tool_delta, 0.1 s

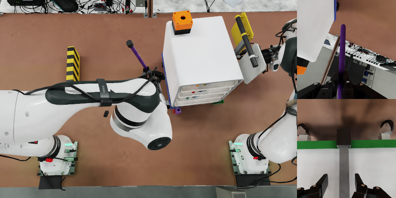R 470 861 531, -93 34 -11, 12 0 -99, 55. L -9 650 373, -11 43 89, -92 30 -26, 12. Camera 1039, 0 93 36, 100 1 0

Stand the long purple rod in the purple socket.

R500500500500500500501 L544463485502502515488
